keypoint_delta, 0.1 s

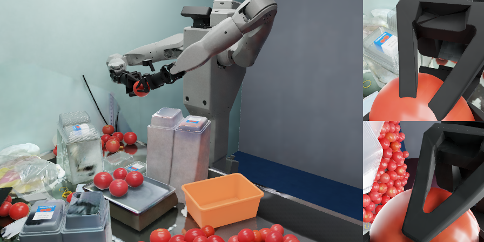R -186 432 1628, 64 15 -76, 2 -98 -18, 65. L -187 428 1626, -77 47 43, 50 2 87, 63. Base. Head 0 54. Camera 913, 0 34 94, 100 0 0

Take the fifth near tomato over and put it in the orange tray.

R500500500500492499500508501 L500500500495500491505500509 B500500500
